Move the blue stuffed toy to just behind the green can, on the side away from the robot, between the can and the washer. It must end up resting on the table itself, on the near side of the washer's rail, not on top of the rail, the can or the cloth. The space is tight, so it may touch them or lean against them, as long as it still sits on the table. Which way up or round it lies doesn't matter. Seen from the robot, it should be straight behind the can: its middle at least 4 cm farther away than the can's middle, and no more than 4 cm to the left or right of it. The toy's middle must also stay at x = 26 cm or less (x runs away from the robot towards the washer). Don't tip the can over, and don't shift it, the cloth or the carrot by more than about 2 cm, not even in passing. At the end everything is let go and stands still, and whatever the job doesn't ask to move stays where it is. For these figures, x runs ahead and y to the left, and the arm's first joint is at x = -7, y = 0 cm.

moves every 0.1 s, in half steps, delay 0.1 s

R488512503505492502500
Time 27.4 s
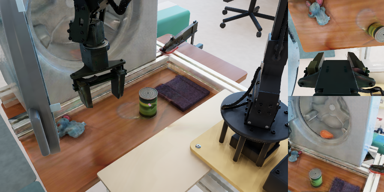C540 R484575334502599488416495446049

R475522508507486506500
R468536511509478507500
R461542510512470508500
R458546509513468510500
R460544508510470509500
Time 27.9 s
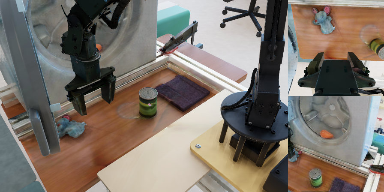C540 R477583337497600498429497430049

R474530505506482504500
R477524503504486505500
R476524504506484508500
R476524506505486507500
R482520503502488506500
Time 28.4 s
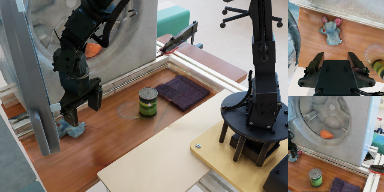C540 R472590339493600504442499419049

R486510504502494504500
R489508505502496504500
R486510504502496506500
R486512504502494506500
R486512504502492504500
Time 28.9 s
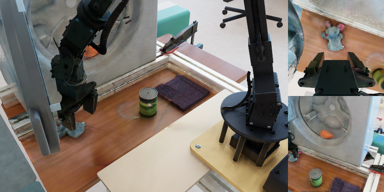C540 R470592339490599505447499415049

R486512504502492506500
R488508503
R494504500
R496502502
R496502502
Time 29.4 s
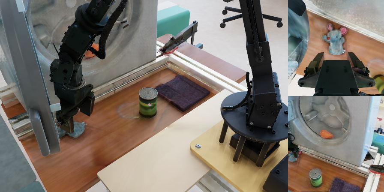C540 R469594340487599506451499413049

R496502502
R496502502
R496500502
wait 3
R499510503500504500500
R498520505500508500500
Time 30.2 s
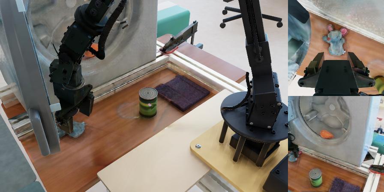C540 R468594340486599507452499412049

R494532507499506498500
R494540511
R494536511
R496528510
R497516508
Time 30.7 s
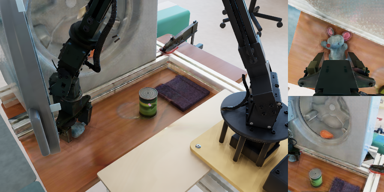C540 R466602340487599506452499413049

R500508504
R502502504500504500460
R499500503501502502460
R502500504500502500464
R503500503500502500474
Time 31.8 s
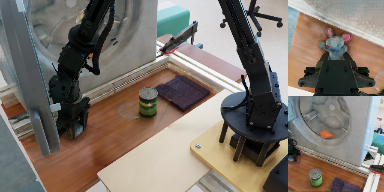C540 R466601341486599507451499413027

R514472507
R509486505
R504496500
R504498500
R504498500
R504496500
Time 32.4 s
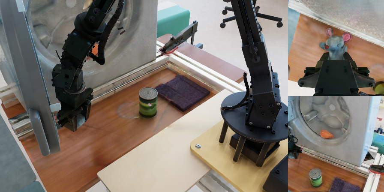C540 R467597342485599507451499413027

R502496499
hold
hold
hold
R516500506
R530500514
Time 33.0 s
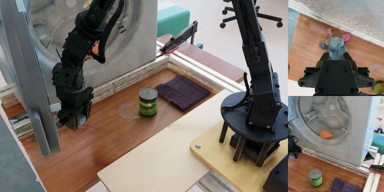C540 R469597342486599507452500412027

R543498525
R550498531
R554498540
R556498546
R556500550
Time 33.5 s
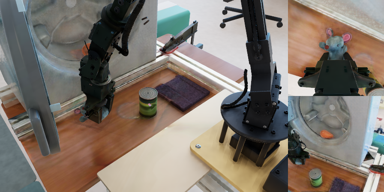C540 R482597350488599506453500412027

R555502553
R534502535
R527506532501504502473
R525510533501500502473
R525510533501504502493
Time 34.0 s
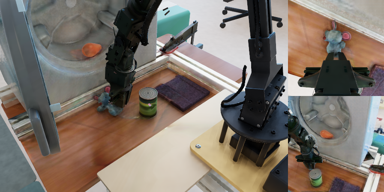C540 R490597358487599506454500411004

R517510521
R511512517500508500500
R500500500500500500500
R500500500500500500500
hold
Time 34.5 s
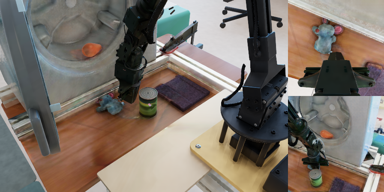C540 R494599362487599506451499413000

hold
R481490497498512496500
R465480493494522492500
R457474492493528490500
R451472488493528490500
R463480490497520493540
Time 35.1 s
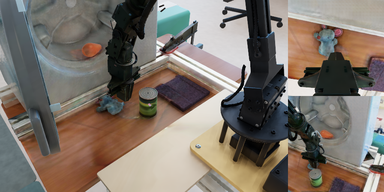C540 R489595360496600501431498427000

R473488492498512496540
R482494493496512495539
R482494493496512495519
R485496495499508498507
R490500498
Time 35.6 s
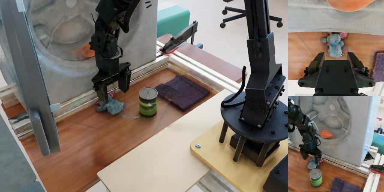C540 R485592359499600500424499435048

R497502497
R497502497
R495502498
R496502500
R497502499
hold
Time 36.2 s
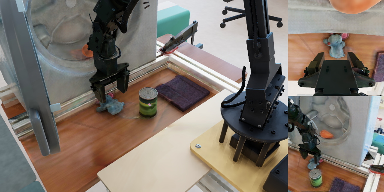C540 R485592359499600500424499435048

hold
R506516493500504500500
R512532488500506500500
R510544493
R508550494
R504540498
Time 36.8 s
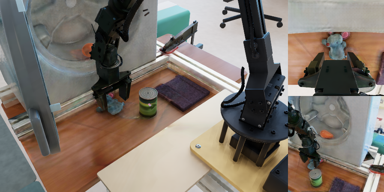C540 R485598358499600499422499437048

R501530502
R497516503
R498508505
R496502506503502501460
R495500504503502503460
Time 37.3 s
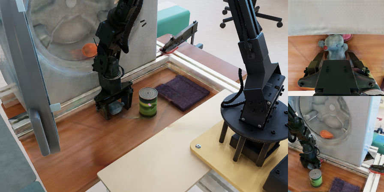C540 R486603357501600498422500438036

R497502503501500502465
R497500503501498502474
R499500503501498502474
R497500503501500502474
R506492498
R513484495
R519474503501488502490
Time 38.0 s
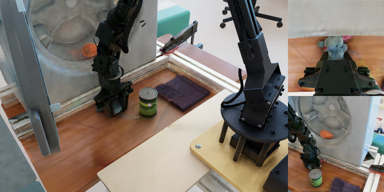C540 R487603357501600499421500438027

R521464513501478502490
R515474511500488500490
R510490504
R505496502
R507496501
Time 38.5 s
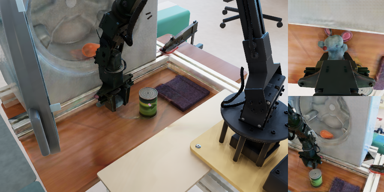C540 R487599358499600500429499429027

R507496501
R505496502
R504498500
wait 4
R512500508500494500490
R525502518500488500490
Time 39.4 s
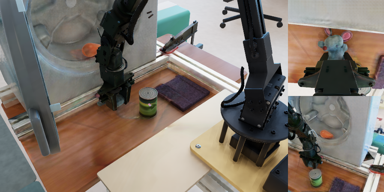C540 R488599358499600500431500427027

R531506522500492500490
R529508518500496500490
R523508514500496500490
R515508511
R510510509
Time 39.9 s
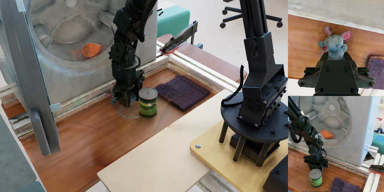C540 R495599362501600499436500423027

R507514506
R505514507
R509516505
R509516505
R507514506
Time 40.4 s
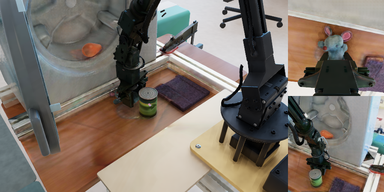C540 R497601364500600500436500423027

R503510503
R500506500
R500506500
R500506500
R498504501
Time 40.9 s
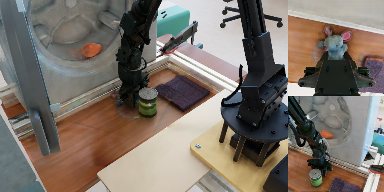C540 R497602364500600499435500424027

hold
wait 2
R500502500500500500523
R500500500500500500523
R500500500500500500519
hold
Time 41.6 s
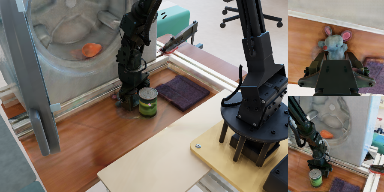C540 R497603364500600499436500424048

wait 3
R498480501
R498462501
R497430503
R495404504
R501402497
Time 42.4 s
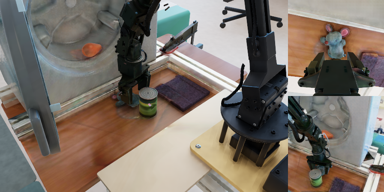C540 R498592364502600498435500424048

R506410489
R505446491
R500478496
R500498496
R502500495
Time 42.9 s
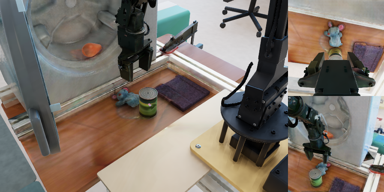C540 R499581364500600501435501424048

hold
hold
hold
hold
hold
hold
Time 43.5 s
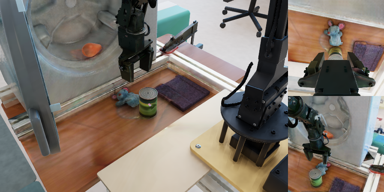C540 R499581363500600501435501424048

hold
hold
hold
hold
hold
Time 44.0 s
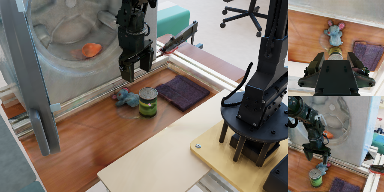C540 R499581363500600501435501424048

hold
hold
hold
hold
hold
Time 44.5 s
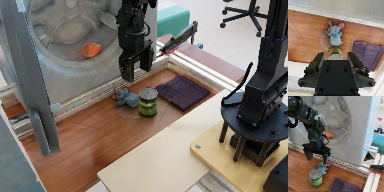C540 R499581363500600501435501424048

done
